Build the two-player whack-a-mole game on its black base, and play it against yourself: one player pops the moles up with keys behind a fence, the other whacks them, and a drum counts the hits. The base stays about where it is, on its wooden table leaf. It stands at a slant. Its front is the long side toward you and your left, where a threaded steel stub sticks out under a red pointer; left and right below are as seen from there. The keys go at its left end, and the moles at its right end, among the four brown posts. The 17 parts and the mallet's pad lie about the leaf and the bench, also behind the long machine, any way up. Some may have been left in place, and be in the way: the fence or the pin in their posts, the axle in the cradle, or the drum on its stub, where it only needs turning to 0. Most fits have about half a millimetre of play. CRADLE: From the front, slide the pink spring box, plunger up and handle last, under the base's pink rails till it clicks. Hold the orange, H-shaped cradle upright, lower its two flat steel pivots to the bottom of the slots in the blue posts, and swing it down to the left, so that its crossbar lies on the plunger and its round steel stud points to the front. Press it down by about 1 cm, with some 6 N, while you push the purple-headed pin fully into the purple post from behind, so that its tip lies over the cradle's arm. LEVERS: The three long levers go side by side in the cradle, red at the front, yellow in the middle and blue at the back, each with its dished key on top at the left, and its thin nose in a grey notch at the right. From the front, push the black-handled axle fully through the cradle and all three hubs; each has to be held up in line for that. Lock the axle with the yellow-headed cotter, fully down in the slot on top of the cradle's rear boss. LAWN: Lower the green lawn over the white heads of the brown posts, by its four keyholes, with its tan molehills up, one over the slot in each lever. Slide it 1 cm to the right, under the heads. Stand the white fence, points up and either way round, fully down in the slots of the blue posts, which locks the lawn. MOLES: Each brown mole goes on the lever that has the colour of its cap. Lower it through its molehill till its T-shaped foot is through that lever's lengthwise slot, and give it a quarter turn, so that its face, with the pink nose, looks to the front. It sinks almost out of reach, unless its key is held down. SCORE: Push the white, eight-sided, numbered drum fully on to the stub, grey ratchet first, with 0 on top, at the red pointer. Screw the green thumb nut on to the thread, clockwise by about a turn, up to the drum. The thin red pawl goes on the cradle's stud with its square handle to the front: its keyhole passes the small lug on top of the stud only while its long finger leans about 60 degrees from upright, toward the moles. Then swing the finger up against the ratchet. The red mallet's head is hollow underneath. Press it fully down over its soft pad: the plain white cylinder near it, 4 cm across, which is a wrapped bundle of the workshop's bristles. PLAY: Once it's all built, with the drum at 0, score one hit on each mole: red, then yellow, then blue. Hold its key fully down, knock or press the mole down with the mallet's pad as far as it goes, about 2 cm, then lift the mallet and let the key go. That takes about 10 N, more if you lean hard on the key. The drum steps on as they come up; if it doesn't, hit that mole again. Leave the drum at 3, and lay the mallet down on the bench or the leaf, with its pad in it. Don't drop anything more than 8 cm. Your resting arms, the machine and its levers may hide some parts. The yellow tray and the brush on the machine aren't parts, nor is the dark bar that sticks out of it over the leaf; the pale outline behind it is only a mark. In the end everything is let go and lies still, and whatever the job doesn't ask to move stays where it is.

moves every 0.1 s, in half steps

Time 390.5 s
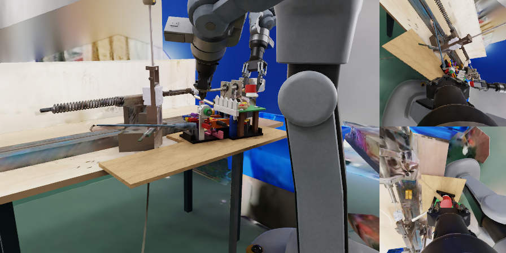C514 R554532538479591464573490433048e647429589 L503526445495570571519431569000e564440330

R466474441499472498490 L485496518478514510500
R470480448500474500490 L488496519482512508500
R472484447502472499490 L485500530479510512500e406470509
R472486440502468496490 L478506538474510515500e378466520
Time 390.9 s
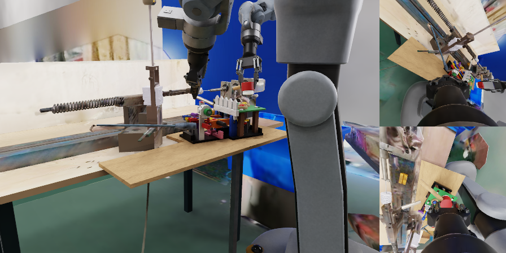C514 R549529527487591460584489446048e630428595 L499526448494579561528443577000e549435330

R477490460502476496490 L498504532482510508500
R480492465505476497490 L493510536482506508500
R479492457508468498490 L485522546472502512500
R477486449513464502490e370458492 L495526563468504509500
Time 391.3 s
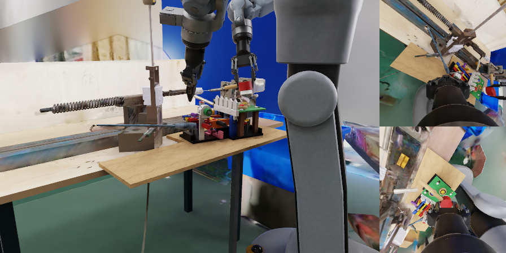C514 R543527515499593463594488468048e606424597 L496529458489589544534462586000e520431341

R481486460517470506490e382446483 L500530563468502505500
R490488478513480506490 L496522541479502503500
R497488483514486508490 L494522541481500499500
R495488487519488512490 L498532548475496494500e406514620
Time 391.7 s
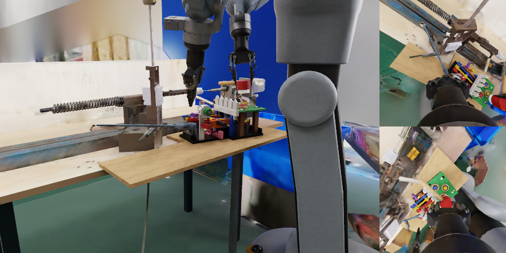C514 R541525511499596472597494478048e591418595 L496534466489595529534476591000e495427361

R497482479516484512490e444444475 L495528559479500496500e419524619
R498488489508490507490e462444478 L497530550484496496500
R498496501 L499526542487494494500
L498522536490496494500
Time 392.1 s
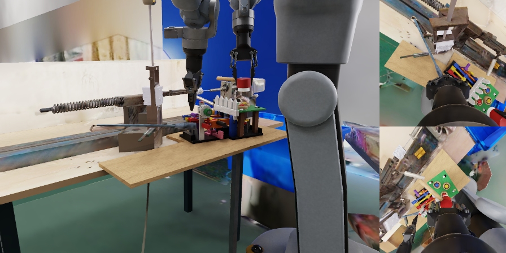C514 R540523508496598478599501485048e583409591 L497540478494599516532487594000e481432384

Re491466489 L495518526491496496500e486540540
Re488454484 L498512520494498497500e494546522
R499498505 L501512518495498496500
L500510516
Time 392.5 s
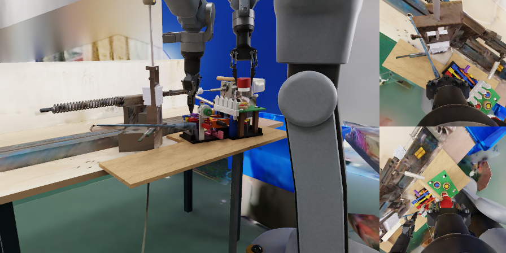C514 R540523508496598478599501485048e581404589 L497543482496599511530491595000e479438390

Re490464483 L499508514499498498500e501532509
Re485454479 L502506511498498497500e504538502
R499500505 L503508510
L500508512497498499500
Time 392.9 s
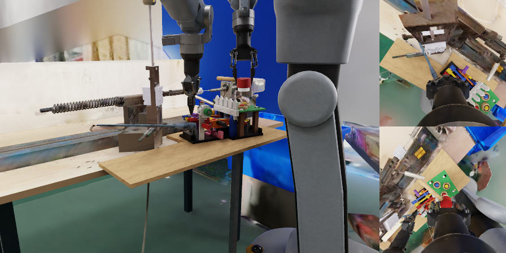C514 R540523508496598478599501485048e579398586 L497544485497599510529491595000e479443392

Re488464479 L501506509
Re488464479 L501502506e504522502
R497498506 Le504520495
hold
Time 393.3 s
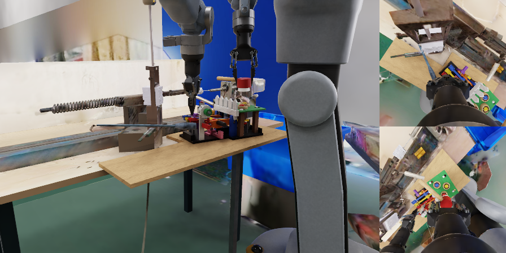C514 R540523508496598478599501485048e577394584 L498545486497600509528492596000e479446394

L496500498
L496500498
L498500497
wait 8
R497500499500502500490 L500512500499500498500
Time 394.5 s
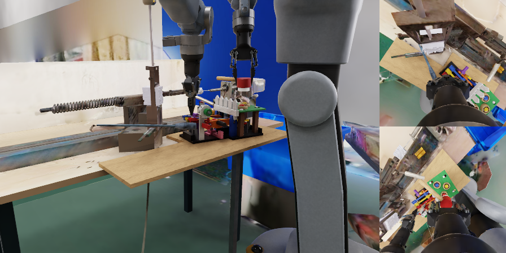C514 R540523508496598478599501485048e577394583 L497545486497600509528492596000e479446394

R495498499499504503490 L498524501
R496498500e491470480 L496532500
Re484460472 L499534498e509536495
R500500504 L501536497e510542494
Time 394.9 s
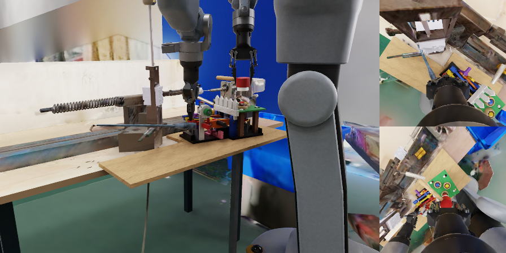C514 R539522508494597478599502483048e576390580 L497551486497600509528492596000e480450394

L501536497
Re489484485 L497520499
Re489484485 L497506499
R499518503 L500504500
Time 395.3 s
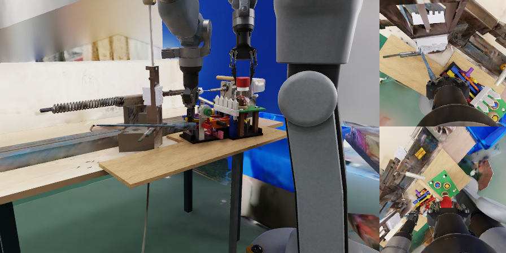C514 R539523508494597478599502483048e575387578 L496554485498600509528492596000e481453393

R500532500
R502528499e469500483
R502522499e469492479 Le506514494
R499520503 Le506518494
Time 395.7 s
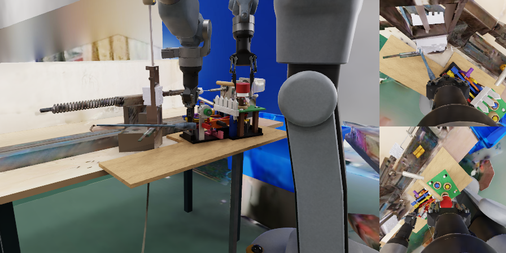C514 R539528508494597478599502484048e570388576 L496553486497600509528492596000e481454393

R499516503 L503504498
R501516502 L502504496
R501516502e479498487 L502504496
R501518502e477498484 L502504496
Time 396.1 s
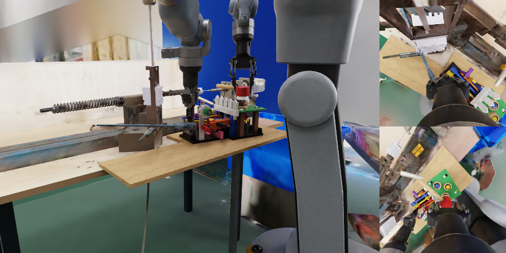C514 R539530508494597478599502484048e567389575 L496553486497600509528492596000e482455393

R502514503 L502504496
R502514503 L502504496
R501516502 L502504496
R501512502 L502506496e504510495
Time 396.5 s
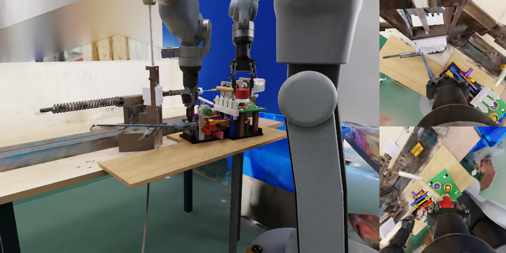C514 R539532508494597478599502483048e565390574 L496553486497600509528492596000e482455393

R501508502 L502506496e504510495
R501504502 L504506495
R502504503 L504506495
R502504503 L504506495
R502504503e493496492 L504506495
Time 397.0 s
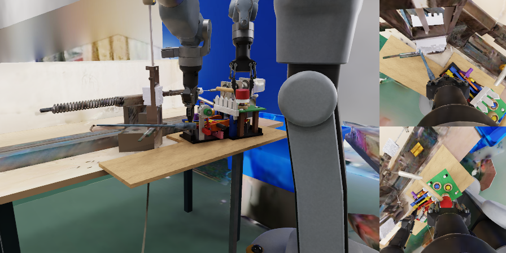C514 R539533508494597478599502483048e565390574 L496553486497600509528492596000e482456393

R502504503e493496492 L504506495
R502504503 L504506495
R502504503 L504506495
R502504503 L504506495
R502504503 L504506495
R502504503 L504506495
R502504503 L504506495
R502496503 L504506495
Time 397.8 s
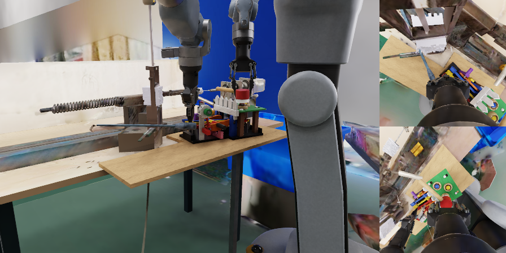C514 R539533508494597478599503484048e565389573 L496553486497600509528492596000e482456393

R502488503 L504506495
R502482503 L504506495
R503480501 L504506495
R502480499 L504504495
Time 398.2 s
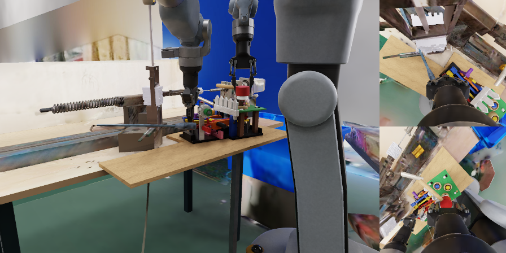C514 R539529508494597478599502483048e567386573 L496553486497600509528492596000e482456392

R502478499 L502504496
R500468500e519468489 L502504496
R499458498e527460487 L502502496
R500472500 L502490496
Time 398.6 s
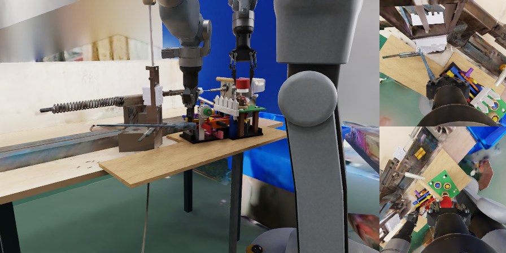C514 R539524509494597478599502483048e571381572 L496554486497600509528492596000e482456392

R502490499 L503476498
L501468502
L495468507e501498495
L494474506e501500495
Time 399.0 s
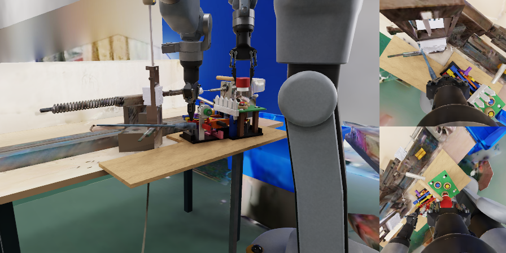C514 R539522509494597478599502483048e572380571 L497549485498600508528493596000e482455392

L498484504
L499486503
L498482504
L497478506
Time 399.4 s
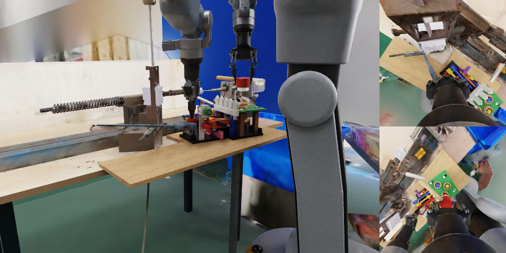C514 R539522508494597478599502483048e572380571 L498547485498600508528493596000e482455391

L496478505
L496480505
L494486506
L494492506
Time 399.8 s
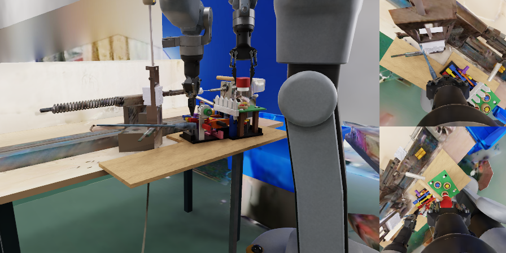C514 R539522508494597478599502483048e572380571 L497545485498600508528493596000e482454391

L496494505
L496494505
L496494505
L496494505
L496494505
L498494504
L498496501
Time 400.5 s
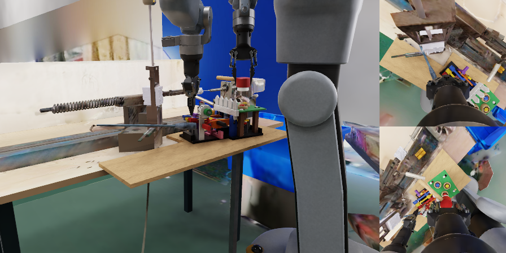C514 R539522508494597478599502483048e573380572 L497545485498600508528492596000e482454392

hold
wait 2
R509500523 L498500513499500503500
R518500547 L496504525500500507500
R524502560 L497506534500500507500
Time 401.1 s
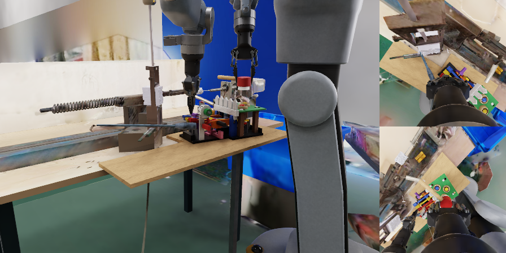C514 R541522514494597478599503484048e577379573 L497544489495599509528493596000e481455395

R524502560 L498510529499500505500
R514502536 L497522515
R505502513 L498534501
L500542493
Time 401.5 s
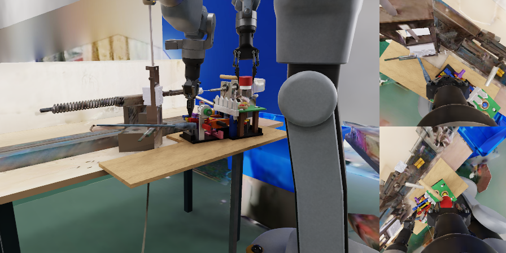C514 R544522520494597478599502483048e583378575 L496548492492599509528494596000e481457399

L501542495
L503528498
L503514498
R501516502 L502504499
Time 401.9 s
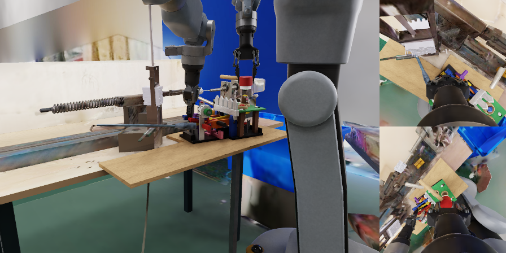C514 R544523520494597478599502483048e583378576 L496552492492599508528494596000e481458399

R500532500 L503504498
R501526502 L503504498e495490507
R499520503 L503504498e495490507
R497520502 L502504499
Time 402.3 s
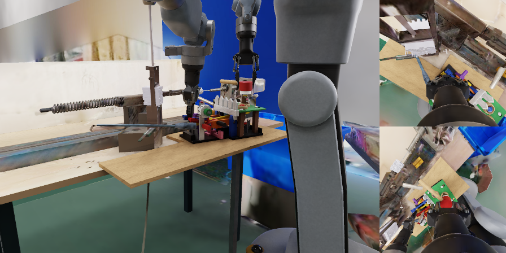C514 R544527520494597478599502483048e579381576 L496552492492599509528494596000e481457399

R500522500 L503504498
R499522503 L503504498
R499516503 L503506498
R499514503 L503506498
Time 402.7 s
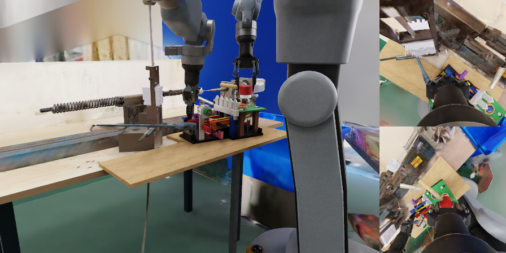C514 R544531520494597478599502483048e576384577 L495552492492599509528494596000e480457399

R499514503 L503506498
R499516503 L503506498
R499516503 L503506498
R499516503 L503504498
